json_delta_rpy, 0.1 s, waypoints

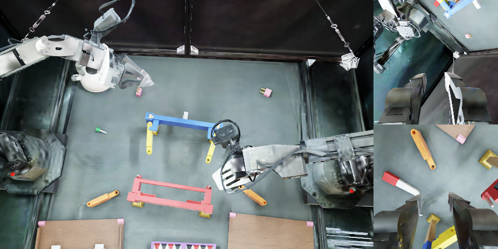R -38 -163 137, 6 -8 -100, -47 88 -10, 35. L 140 84 333, 0 -89 -46, 75 31 -59, 27. Camera -184 -12 924, 35 0 -94, 4 -100 1

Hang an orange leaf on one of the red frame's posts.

{"right": {"position": {"x": -6.3, "y": -11.7, "z": -15.0}, "rotation": {"roll": -1.9, "pitch": 2.5, "yaw": 3.9}, "grip": 0.56}, "left": {"position": {"x": 0.2, "y": 0.3, "z": 0.1}, "rotation": {"roll": -0.1, "pitch": 0.6, "yaw": -0.1}, "grip": 0.44}}
